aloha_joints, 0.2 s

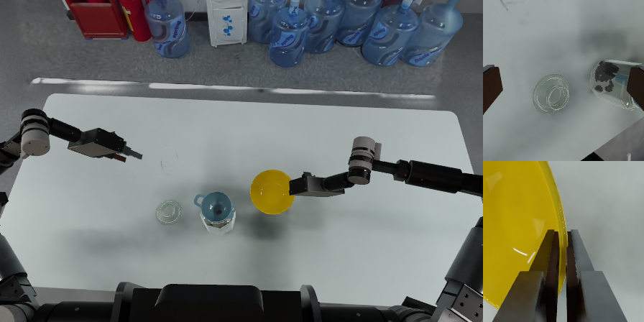R joints 13 55 -12 -111 95 55 71, 412 -220 148, 18 43 -89, 12 -90 -41, 3. L joints -2 47 -21 -101 -110 80 -54, 489 314 237, 6 -56 -83, -14 -83 55, 74. Camera 30 -46 1162, 44 0 -90, 2 -100 1
[-0.033, 0.816, -0.367, -1.766, -1.913, 1.395, -0.941, 1.00, 0.223, 0.962, -0.201, -1.929, 1.655, 0.959, 1.240, 0.05]

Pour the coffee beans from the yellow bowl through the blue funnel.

[-0.033, 0.816, -0.367, -1.766, -1.913, 1.395, -0.941, 1.00, 0.104, 0.811, -0.231, -1.903, 1.788, 0.913, 1.107, 0.00]
